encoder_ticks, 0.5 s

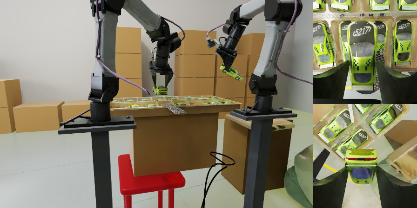R joints -4 76 73 -66 -15 -54, 271 -317 188, 37 23 -90, 76 -63 15, 50. L joints -54 95 70 -44 -26 -48, 248 49 105, 55 -2 -84, -3 -100 0, 49. Camera -625 269 181, 96 -22 -18, -23 -97 0
1997,2909,2875,1298,1882,1429,50,1428,3130,2849,1550,1754,1501,49

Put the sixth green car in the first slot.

2089,2980,2872,1314,1939,1659,34,1521,2956,2702,1607,1786,1605,26
